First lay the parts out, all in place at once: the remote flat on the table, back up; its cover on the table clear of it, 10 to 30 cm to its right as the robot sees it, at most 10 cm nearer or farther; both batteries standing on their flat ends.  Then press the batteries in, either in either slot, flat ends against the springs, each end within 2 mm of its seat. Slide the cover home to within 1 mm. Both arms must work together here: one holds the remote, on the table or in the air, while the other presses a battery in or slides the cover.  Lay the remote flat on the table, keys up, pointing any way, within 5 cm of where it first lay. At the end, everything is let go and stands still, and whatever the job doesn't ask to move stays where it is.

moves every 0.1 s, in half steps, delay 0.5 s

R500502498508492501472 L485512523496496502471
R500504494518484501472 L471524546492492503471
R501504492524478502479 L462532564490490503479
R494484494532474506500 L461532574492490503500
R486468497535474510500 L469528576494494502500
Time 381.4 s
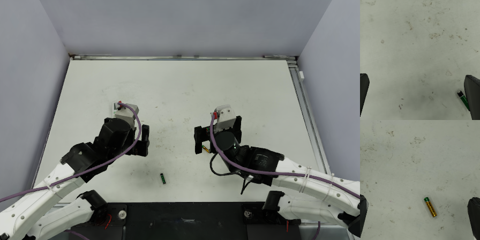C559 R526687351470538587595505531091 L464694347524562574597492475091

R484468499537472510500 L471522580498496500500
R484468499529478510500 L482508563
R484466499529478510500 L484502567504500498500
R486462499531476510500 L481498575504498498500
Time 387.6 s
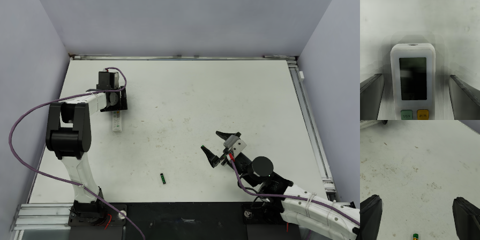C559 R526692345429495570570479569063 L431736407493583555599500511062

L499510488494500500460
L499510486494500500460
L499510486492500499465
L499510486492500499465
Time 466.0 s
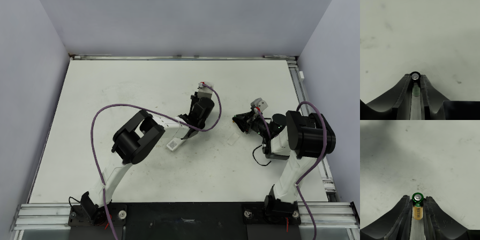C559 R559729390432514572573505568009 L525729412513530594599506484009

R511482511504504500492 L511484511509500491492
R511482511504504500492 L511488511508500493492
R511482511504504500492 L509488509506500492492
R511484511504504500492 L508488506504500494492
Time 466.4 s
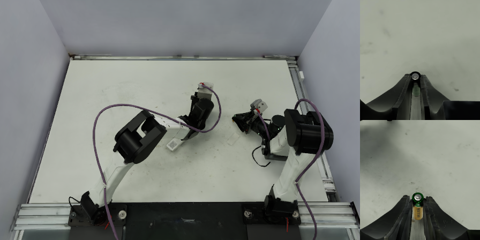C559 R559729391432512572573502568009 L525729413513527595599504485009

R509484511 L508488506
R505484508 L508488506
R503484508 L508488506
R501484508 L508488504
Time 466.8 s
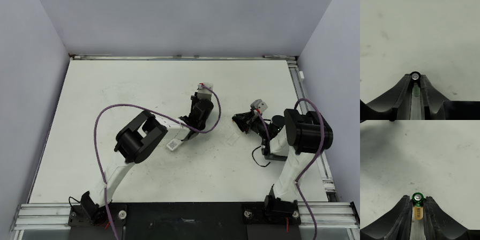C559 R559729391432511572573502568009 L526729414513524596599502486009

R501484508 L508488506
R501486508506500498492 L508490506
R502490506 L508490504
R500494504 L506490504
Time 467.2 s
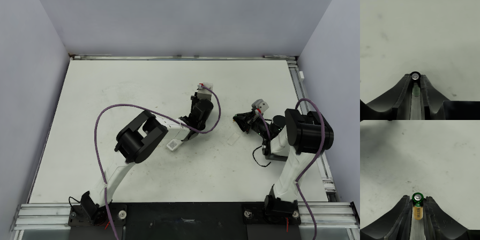C559 R560729391433512573574503567009 L526729414513524596599502486009

L504490502
L504490502
L504490502
L504490502
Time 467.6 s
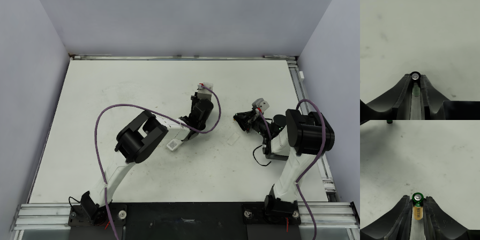C559 R561727392433511573574502567009 L526729414513524596599502486009

L504490502
L504490502
L502490502
L502490502
L500492502
L500492502
L500492500
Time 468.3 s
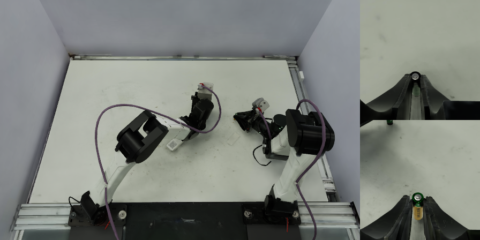C559 R561727392433511573574502567009 L526729414514524596599502485009

L500492500
L502492500
L502494500
L502494500
L502494500
L502494500
L500494500
R500504500 L500498500
R500508500 L502502500
R500514500 L500508500
R500520500 L500512500
R500522498 L500512500
R500528496 L500514500
R498530494492500501492 L498516498
R498530494492500501492 L498518498
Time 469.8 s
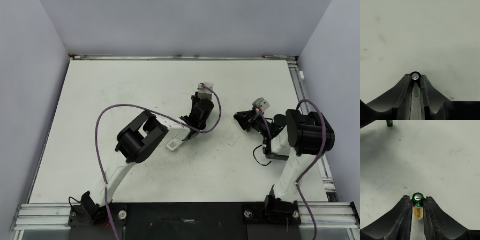C559 R561726392433509574574500567009 L527728414514523596599501485009

R498530494492500501492 L498518498
R498530494492500501492 L498518498
R498526494492500501492 L498518498
R498514496 L498516498
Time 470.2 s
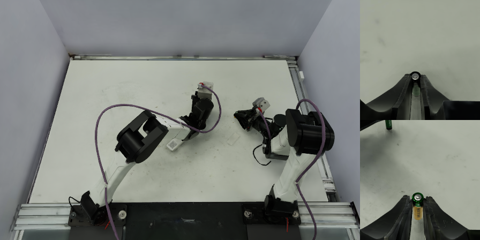C559 R561725393433508574574498567009 L527728414514522596599500485009

R500504498 L498510498
L498508498
L498508498
L498508498
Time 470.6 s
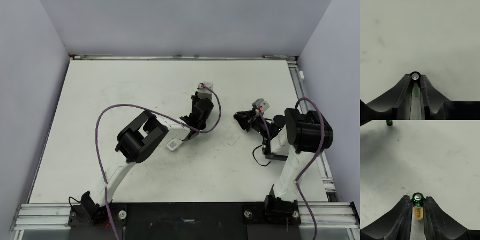C559 R561728392433509574574500567009 L527729415514522596599500485009

L498508498
L498508498
L498508498
L498508498
L498508498
L498508498
L498508498
R500504498 L498502500498500502520
R500508498 L500498500498500502520
R500508498 L500498500498500502518
R500508498 L502490502
R498508498 L504480504
R498508498 L504478504
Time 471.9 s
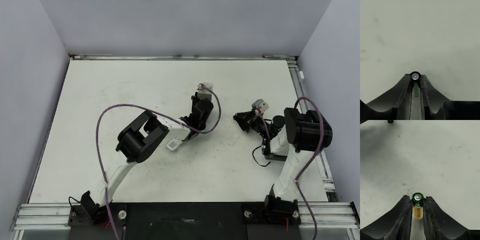C559 R561729392433510574574501567009 L527729415514522597599500485010

R498508498 L504476504
R500508498 L506476504
R500506498 L504476504
R500506498 L504476504
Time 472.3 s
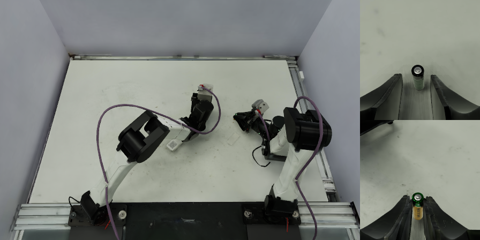C559 R561729392433509574574500567009 L526732414514525596599502485028

R498506498 L504478504
R498506498 L504478504
R500506498 L504478504
R500506498 L504478504
R500506498 L504480504
R500506498 L504482502
R500506498 L502484502
R500506498 L502484502
R498506498 L502486502
R500506498 L502486502
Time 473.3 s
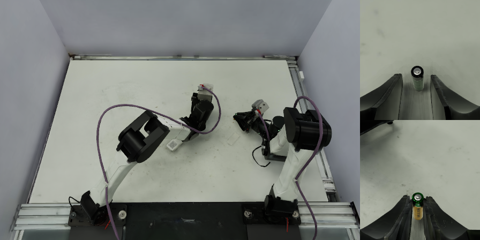C559 R561729393433509574574499567009 L526731414514524596599502485028

R500506498 L502490502
R500504498 L500494502
R498504498
R500504498
R500504498
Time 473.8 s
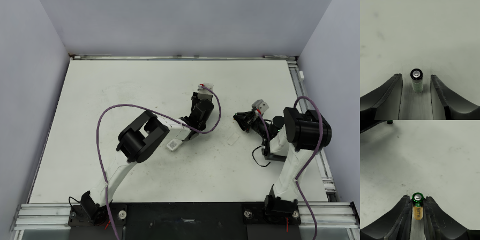C559 R561729393433509574574499567009 L527730414514524596599501485028

R500504498
R498504498
R500504498
hold
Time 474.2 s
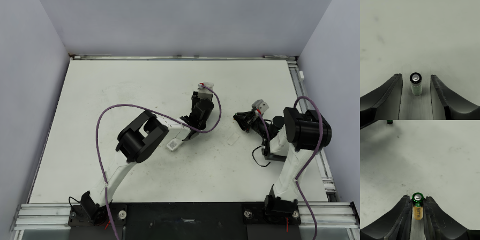C559 R561729393433509574574499567009 L527729415514523596599501486028

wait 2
R498502500498500500521
R498500500498500500521
R500498500498500500518
R501476508510500499500
R503464514518500497500
R501456516522500497500
R503456516522500497500
R503456516522500497500
R503456516522500497500
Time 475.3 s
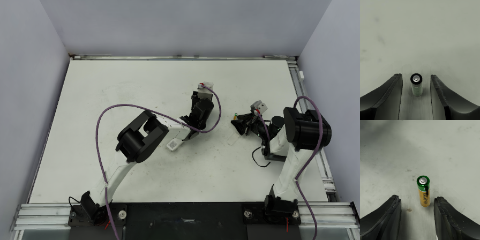C559 R560734390433517572574509567029 L527729415514523596599501485028

R501458516522500497500
R501458516522500497500
R503460516520500497500
R503466512518500497500
R501474510512500499500
R500486506508500499500
hold
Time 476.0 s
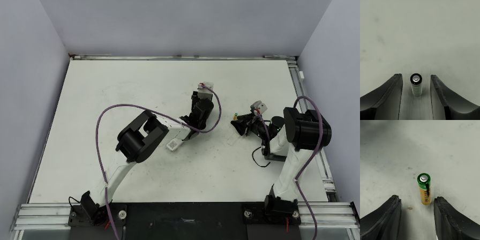C559 R560733391433515573574507567029 L527729415514523596599501485028

hold
R500504500
R500504500
R500504500
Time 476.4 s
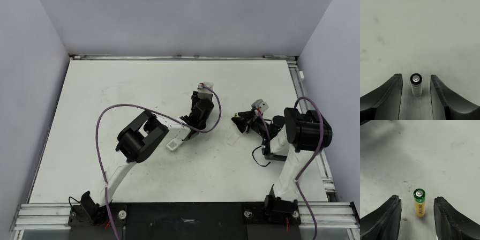C559 R561729392433510574574501567029 L527729415514523596599501485028

R502504500
R502504500
R500504500
R500504500
R500504500
R502504500
R498506504 L497494478500500500512
R494510508 L495484456500500502512
R494510508 L493456451500500500509
R496512504 L499422460
R494516498 L508412468
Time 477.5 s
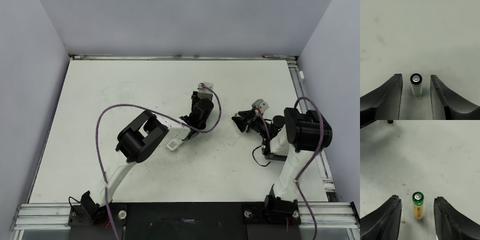C559 R561729392433510574574501567029 L527729415514523596599501485028

R494518496494500502500 L500418462500502502500
R494518496494500502500 L489436453496504506500
R492518494494498502500 L479454449491506511500
R492516494494498502500 L470484434489512513519
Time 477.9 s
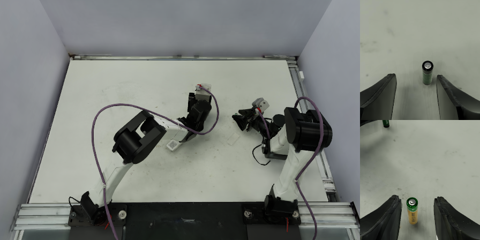C559 R561727394434508574575499567029 L524724411514523596599501486039

R494512496 L463510422487518513519
R496508496 L458536409485522513514
R498504498 L474540430487520511500
L480532435491522509500
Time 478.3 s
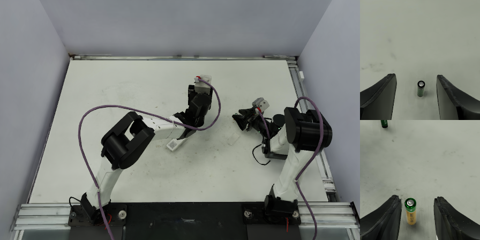C559 R561728394434509575575499566029 L523707408515519597599497485039

L480524433494524506500
L467528418494526508500
L480516437496520506500
L482512439498522504500
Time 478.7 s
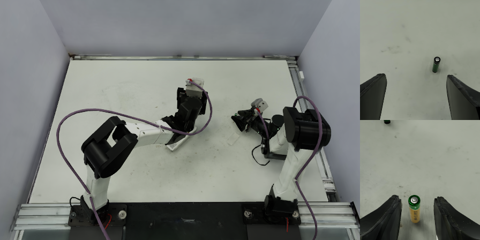C559 R560729394433510574574501567029 L514707397520525595598500479058

L480516437496524504500
L463530420494526508500
L476524438496520506500
L478518440496522504500
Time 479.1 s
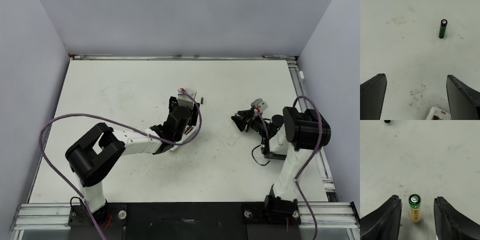C559 R560730394433510574574501567029 L509709389527529592596501471058

L476522438496522506500
L461534421492526507500
L472528438494522508500
L472530440494522508500
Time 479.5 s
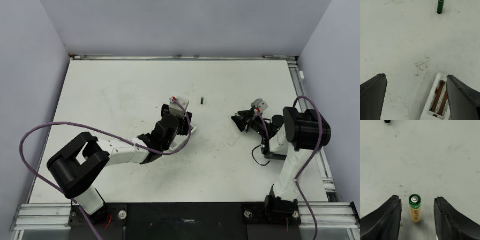C559 R560730394433510574574501567029 L502710378536531588592501462058

L466538436491522511500
L451552423487524515500
L462542439489518513500
L462540439489520513500
